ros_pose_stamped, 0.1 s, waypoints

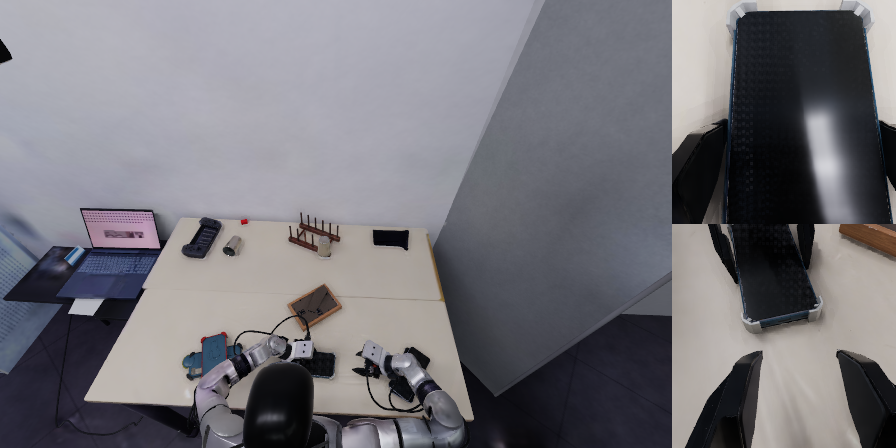R 233 -161 82, 25 78 -58, 95 -32 -2, 44. L 256 -15 12, -8 -70 -71, -99 11 0, 82. Camera -101 -68 1036, 70 -3 -71, -2 -100 2
right_pose: {position: {x: 0.2335, y: -0.1612, z: 0.0817}, orientation: {x: -0.724, y: -0.514, z: -0.370, w: 0.274}}
right_gripper: {position: 0.0440}
left_pose: {position: {x: 0.2555, y: -0.0152, z: 0.0119}, orientation: {x: 0.616, y: -0.690, z: 0.255, w: 0.283}}
left_gripper: {position: 0.0821}

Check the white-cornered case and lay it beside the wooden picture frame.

right_pose: {position: {x: 0.2339, y: -0.1613, z: 0.0820}, orientation: {x: -0.723, y: -0.514, z: -0.370, w: 0.274}}
right_gripper: {position: 0.0446}
left_pose: {position: {x: 0.2550, y: -0.0148, z: 0.0123}, orientation: {x: 0.616, y: -0.689, z: 0.254, w: 0.285}}
left_gripper: {position: 0.0645}
